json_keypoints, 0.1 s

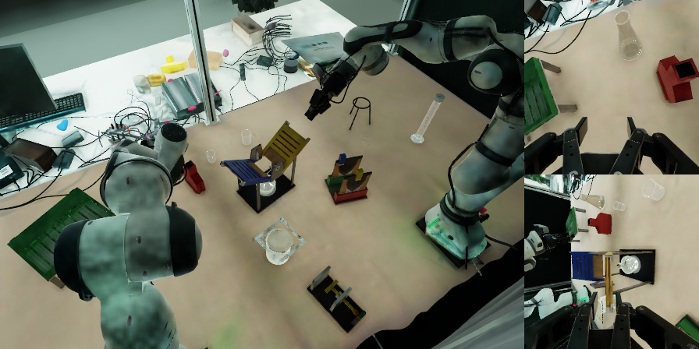R 531 -230 292, -14 81 -57, 10 -56 -82, 29. L 581 369 199, 31 24 -92, -6 -96 -27, 62. Camera -189 381 1154, 52 -29 -80, -49 -87 0
{"right": {"points": [547.8, -327.0, 360.6, 528.5, -216.2, 312.0, 533.6, -244.1, 271.6]}, "left": {"points": [544.2, 340.8, 310.0, 578.5, 329.6, 188.4, 583.7, 408.8, 210.5]}}

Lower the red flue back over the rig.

{"right": {"points": [547.7, -326.9, 360.7, 528.4, -216.1, 312.0, 533.6, -244.2, 271.4]}, "left": {"points": [565.3, 311.9, 303.3, 596.7, 297.0, 181.3, 597.1, 377.2, 199.3]}}
